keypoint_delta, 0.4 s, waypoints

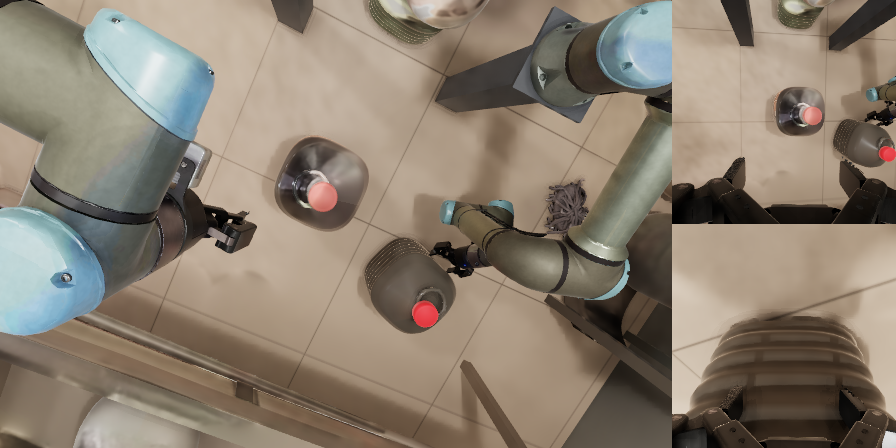R 429 1376 -460, -42 82 -39, 68 1 -73, 87. L -140 543 -96, 10 99 -5, 90 -12 -42, 87. Camera 1531, 4 97 -22, 100 -5 0

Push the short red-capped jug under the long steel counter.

R503503502497499504503500498 L500500500504500499496501502
